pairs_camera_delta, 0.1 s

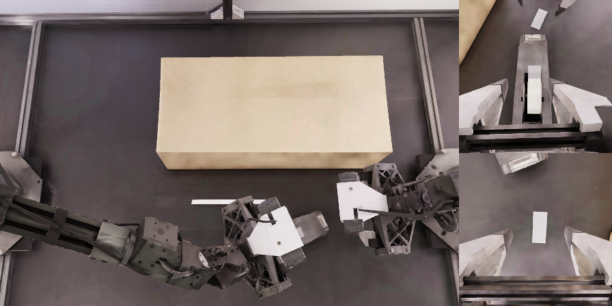R 246 111 756, -26 29 92, -5 -96 29, 58. L 92 136 698, 63 -6 77, 40 88 -25, 45. Camera 815, -1 -28 -96

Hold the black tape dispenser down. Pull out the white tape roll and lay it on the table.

R: position x=-13 y=-8 z=-34 rotation rx=-1.2 ry=-5.4 rz=-4.5 grip=+2 | L: position x=+3 y=-4 z=-17 rotation rx=+0.0 ry=+1.8 rz=-0.6 grip=-1
